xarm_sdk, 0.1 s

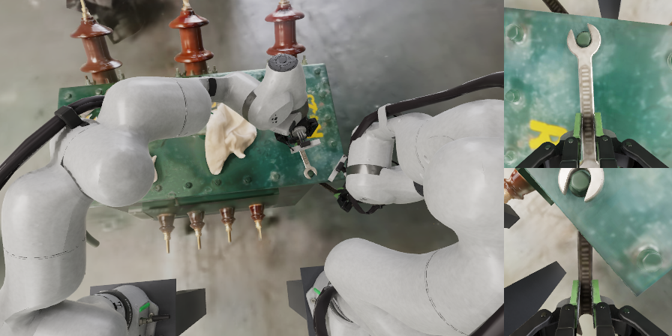R 289 -359 -14, 18 25 -95, 80 -61 -1, 17. L 453 -242 32, -19 -22 -96, -22 96 -18, 17. Camera 62 -59 966, 32 -3 -95, -8 -100 0
right.set_servo_cartesian([288.8, -359.1, -14.4, -179.5, -18.1, 52.6])
right.set_gripper_position(161)
left.set_servo_cartesian([453.1, -242.4, 31.9, -169.5, -13.3, -169.6])
left.set_gripper_position(160)

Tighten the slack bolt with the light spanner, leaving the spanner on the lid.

right.set_servo_cartesian([281.5, -365.4, -15.2, -180.0, -18.1, 50.0])
right.set_gripper_position(0)
left.set_servo_cartesian([452.4, -233.5, 40.6, -176.7, -12.2, -160.0])
left.set_gripper_position(0)
